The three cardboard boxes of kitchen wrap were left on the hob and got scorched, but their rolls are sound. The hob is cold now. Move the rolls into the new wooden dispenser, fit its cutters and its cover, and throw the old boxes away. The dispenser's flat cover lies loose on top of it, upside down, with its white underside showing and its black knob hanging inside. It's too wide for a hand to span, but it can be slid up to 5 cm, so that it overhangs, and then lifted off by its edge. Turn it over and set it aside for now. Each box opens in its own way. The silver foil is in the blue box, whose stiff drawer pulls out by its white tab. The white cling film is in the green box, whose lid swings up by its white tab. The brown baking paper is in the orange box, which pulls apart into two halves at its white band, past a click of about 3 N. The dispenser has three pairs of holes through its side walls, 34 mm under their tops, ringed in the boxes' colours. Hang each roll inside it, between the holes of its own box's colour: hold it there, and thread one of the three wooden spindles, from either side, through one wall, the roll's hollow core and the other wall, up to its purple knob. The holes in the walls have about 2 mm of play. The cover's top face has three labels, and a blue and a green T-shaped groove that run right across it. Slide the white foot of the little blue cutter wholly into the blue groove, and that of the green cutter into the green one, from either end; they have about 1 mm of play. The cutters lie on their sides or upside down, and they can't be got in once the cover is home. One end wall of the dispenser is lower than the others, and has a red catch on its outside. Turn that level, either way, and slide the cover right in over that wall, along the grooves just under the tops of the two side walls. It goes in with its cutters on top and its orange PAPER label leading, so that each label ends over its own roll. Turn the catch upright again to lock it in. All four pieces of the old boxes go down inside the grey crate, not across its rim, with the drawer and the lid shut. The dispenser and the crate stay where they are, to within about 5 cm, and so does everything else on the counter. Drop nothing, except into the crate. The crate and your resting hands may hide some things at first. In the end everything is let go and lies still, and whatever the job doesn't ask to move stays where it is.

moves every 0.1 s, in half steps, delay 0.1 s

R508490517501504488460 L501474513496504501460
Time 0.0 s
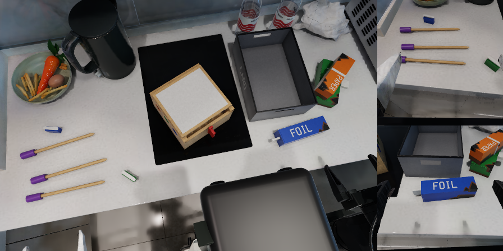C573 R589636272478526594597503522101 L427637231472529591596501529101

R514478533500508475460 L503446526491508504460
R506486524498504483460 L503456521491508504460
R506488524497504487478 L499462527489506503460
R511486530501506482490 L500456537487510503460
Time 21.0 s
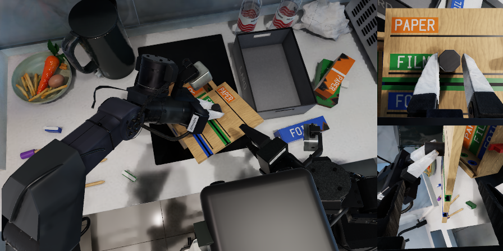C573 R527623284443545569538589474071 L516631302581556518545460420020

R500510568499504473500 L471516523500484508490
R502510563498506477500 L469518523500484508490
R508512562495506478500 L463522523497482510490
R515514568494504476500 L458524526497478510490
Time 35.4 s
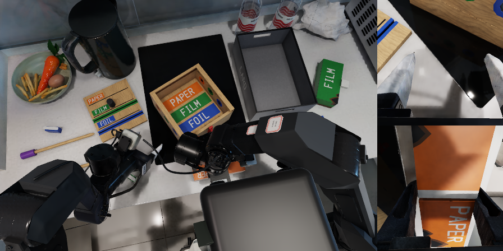C573 R517681272506600500521499402046 L471675293548554569584492447070

R501500504 L541506461505536497500
R500498506502502501515 L541506461507536498500
R500498506502502501515 L541504461507536496500
R500498506500502500513 L544504460505538495500
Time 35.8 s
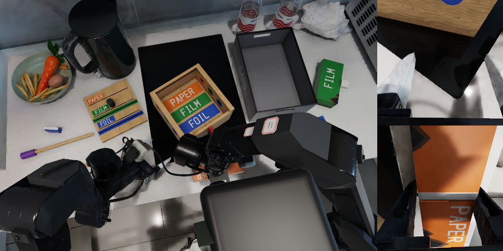C573 R517682272506600500521499402058 L479675286566550557568494427070

R498494506 L544504460505538495500
R524494511 L546504460505538495500
R546494512 L543504462505536495500
R541494511 L528500479505522497500
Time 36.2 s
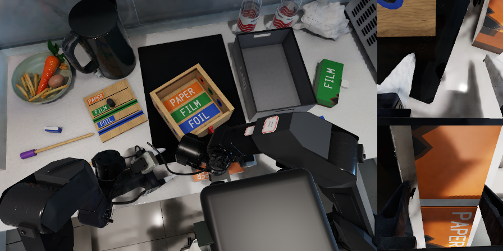C573 R521682274506600501521499402060 L487676277580546539546495411070

R535496507 L525500484504518499500
R533498507 L528500481505522497500
R536498505 L528498481503522497500
R527496507 L520500487503516497500
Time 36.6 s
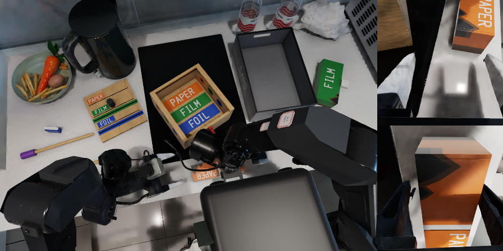C573 R527682275507600501520499402060 L492676273584545529534497406070

R514498504499502502460 L517498490503512497500
R504498501499500502460 L517498490502512499500
R500498500499500502460 L517500490502512499500
R500498500499500502460 L517498492503512497500
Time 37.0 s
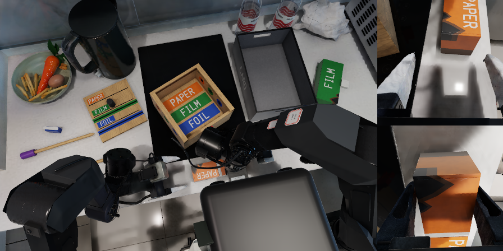C573 R529682275506600501520499402046 L495676271587544523527498404070

R500498500500500500460 L515498492503512497500
R500498500500500500460 L515498490502512499500
L510498494502508499500
L506496500
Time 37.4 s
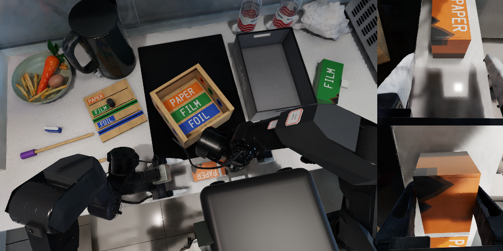C573 R529682275506600501520499402046 L497676269589543518520499402070

L503498503
L503498503
L504498501
hold
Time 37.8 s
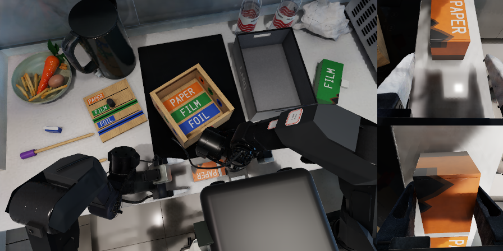C573 R529682275506600501520499402046 L497676269589542518520500402070

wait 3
L516508502500498500500
L530514504
L535520501500498500500
L527516501
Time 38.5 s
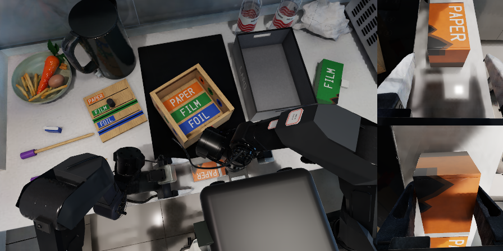C573 R529682275506600501520499402046 L502678269589541518520500402070

L520514501
L515510504
L515510504
L514508504
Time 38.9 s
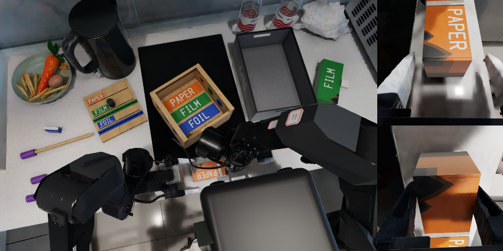C573 R529682275506600501520499402046 L505680270589541518520500402070

L514508504
L513508506
L509506505499498502500
L504504501498498501460
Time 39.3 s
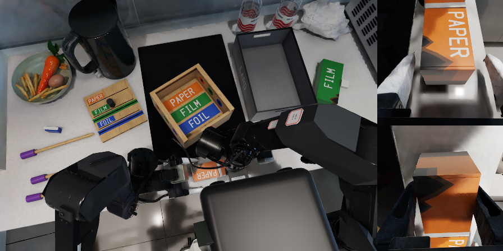C573 R529682275506600501520499402046 L508681270589542518520500402070

L502502501498498499460
L499500502500498500460
L499502502500498500460
L499502502500498500460
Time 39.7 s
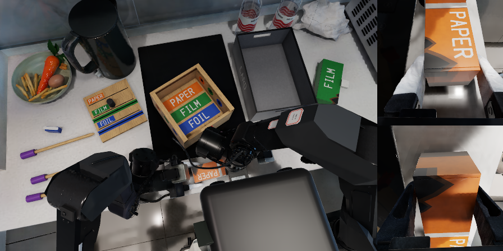C573 R529682275506600501520499402046 L508681270589541519520500402046

L498502499499498502460
hold
hold
hold
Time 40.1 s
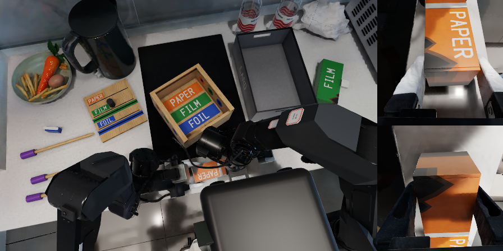C573 R530682276506600501520499402046 L508681270589542519521500402046

hold
R512500503
R524500504
R545500510
R563500513
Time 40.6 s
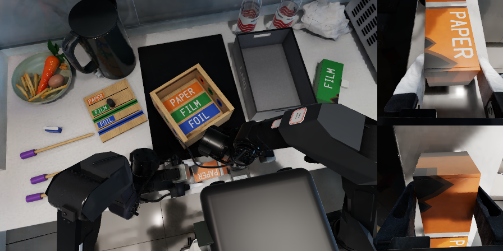C573 R531681276503600501521500402046 L508681271589541520521501402046

R571500513
R558500509
R543498509
R530500506
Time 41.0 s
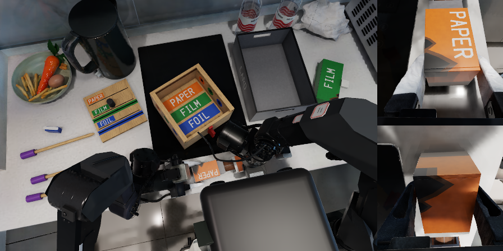C573 R543681278506600501521499402046 L508681271589542520522501402046

R523500506
R521500506
R521500506
R520500503
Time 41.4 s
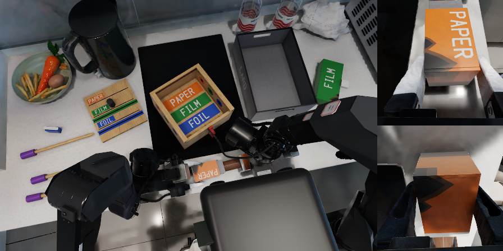C573 R547681279506600501521499402046 L508681271589542520522501402046

R518500503
R517500505
R517500505
R512500503
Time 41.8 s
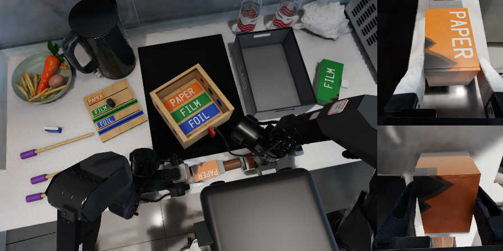C573 R550681280506600501521499402046 L508681271589542520522501402046

R506500500
hold
hold
hold
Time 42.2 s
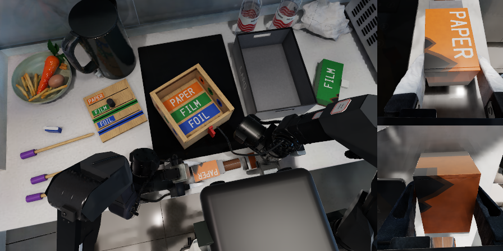C573 R551681280506600501520499402046 L508681271589542520522501402046

hold
R503472505
R504442509
R512414534501502502490
R522404556
R531402568501506502490
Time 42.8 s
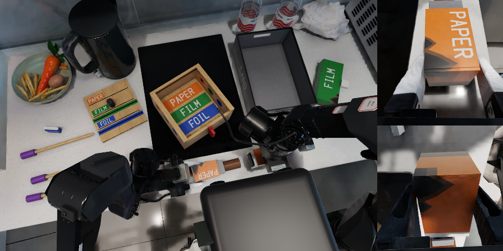C573 R554668284507600499521498402046 L508681271589542520522501402046

R535406571499508502490
R536410574500506500490
R538414576502506501490
R534438573502506501490
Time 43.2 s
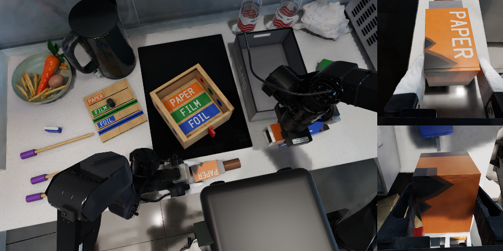C573 R562650297507600498519497402046 L508681271589542520522501402046

R535464571500506500490
R536480566498506499490
R536500566499506498490
R536516566
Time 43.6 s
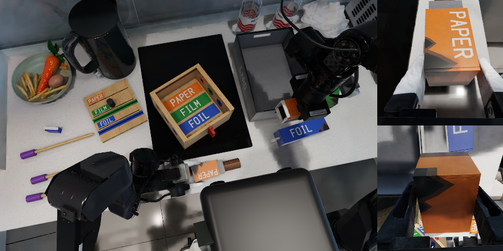C573 R569644310506600498517497402046 L508681271589542520522501402046

R536526566496504499490
R524518542496504499490
R524524542
R526530548498502499490
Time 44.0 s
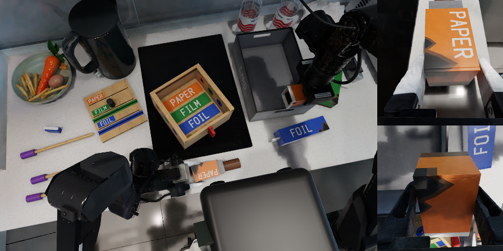C573 R574648319506600496516495401046 L508681271589542520522501402046

R536536559499506498490
R523530537
R516538525494504498490
R514548526490502499490
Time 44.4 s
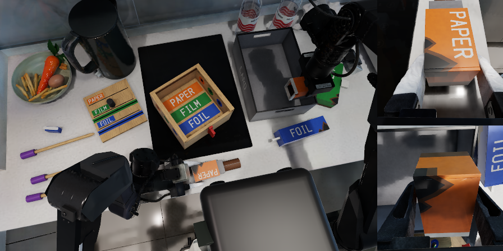C573 R578654328507600495514494401046 L508681271589542520522501402046

R512562518486500498490
R507570506483500495490
R500544500488500497490
R500536500490500497490
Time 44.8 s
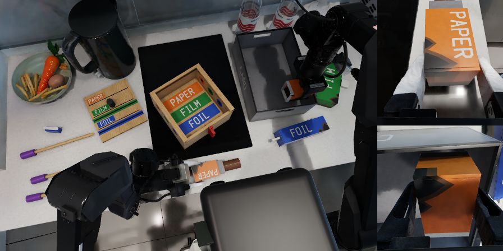C573 R580666330509599485513484402046 L508681271589542520522501402046

R500534500490500497490
R500536500490500497490
R501530498492500498490
R501524498494500498490
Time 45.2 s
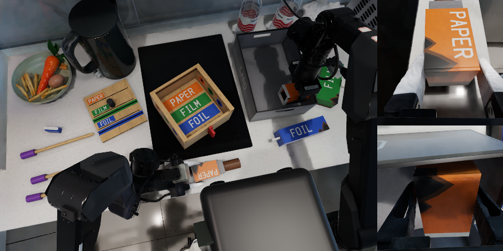C573 R580672330510597480513479403046 L508681271589542520522501402046

R500520500494500498490
R499518502
R500520500494500498490
R500518500
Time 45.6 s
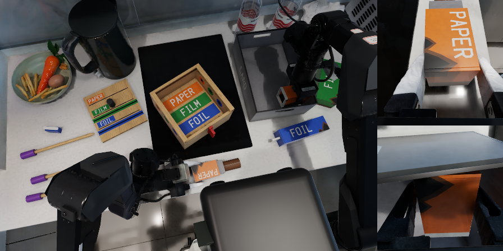C573 R580674330511597478513476404046 L508681271589542520522501402046

R500518500494500498490
R500516500
R500512500496500499514
R500504500498500499512
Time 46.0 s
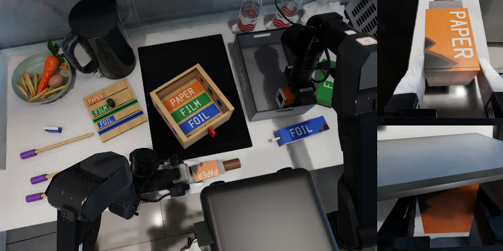C573 R580677330511596475513474404047 L508681271589542520522501402046

R500502500500500500510
hold
hold
hold
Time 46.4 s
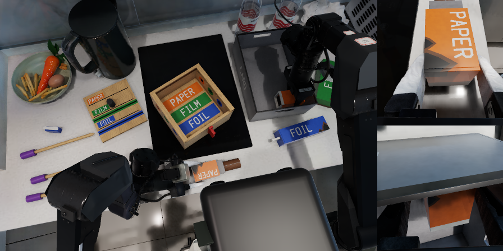C573 R580677330511596475513474404057 L508681271589542520522501402046

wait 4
R500476500506500502500
R500452500512500503500
R498426499520500503500
R496416499524500504500
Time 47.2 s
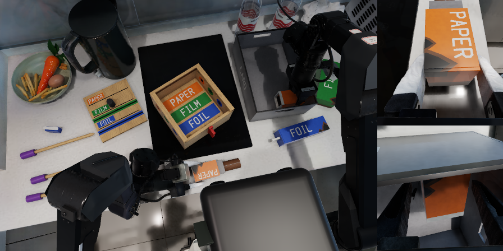C573 R580670330510598481513480403057 L508681271589542520522501402046

R480428480517500507500
R464442464512498507500
R451458450506496508500
R448470445502496507500
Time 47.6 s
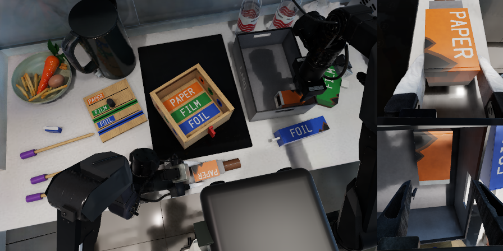C573 R575659324505599491514490402057 L508681271589542520522501402046

R450476447502496507500
R448478445502496507500
R448478445502496507500
R447480442502494509500
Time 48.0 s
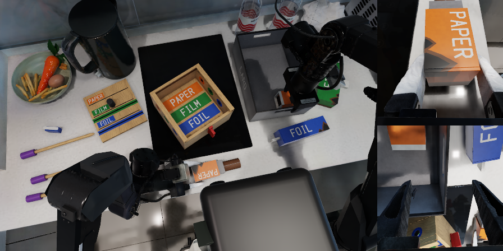C573 R565654314501600492516492402057 L508681271589542520522501402046

R447488442502494509500
R447496442500494508500
R447500442500494506500
R449510443502496507500
